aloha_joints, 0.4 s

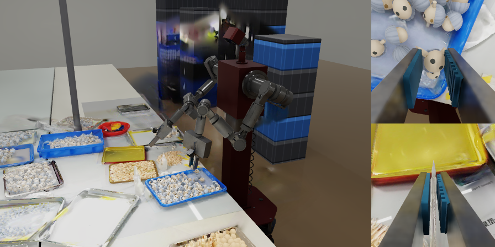R joints 151 -110 7 52 16 -83 -84, 530 -67 58, 66 -12 -74, -29 -95 -10, 6. L joints -116 -94 112 -111 -12 127 -54, 406 295 75, 11 -11 -99, 40 -91 15, 21. Camera 942 1681 839, -32 -88 -34, -94 34 0
[-2.021, -1.640, 1.962, -1.929, -0.208, 2.214, -0.945, 0.29, 2.633, -1.928, 0.122, 0.912, 0.274, -1.444, -1.470, 0.08]

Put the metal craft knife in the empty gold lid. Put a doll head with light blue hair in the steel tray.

[-2.021, -1.640, 1.962, -1.929, -0.208, 2.214, -0.945, 0.20, 2.670, -1.880, 0.257, 0.629, 0.218, -1.056, -1.603, 0.00]
